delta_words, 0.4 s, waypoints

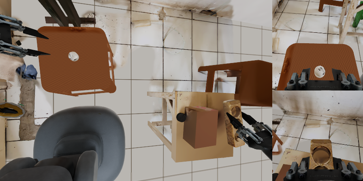R 444 336 -89, -11 74 66, 99 0 16, 50. L -213 412 143, 64 77 5, 9 0 -100, 50. Camera 1011, 20 98 0, 98 -20 0

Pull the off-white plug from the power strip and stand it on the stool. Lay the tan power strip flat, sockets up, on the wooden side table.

R right 56 down 21 near 27 cw 6 close 43 L right 0 tipaway 0 close 1
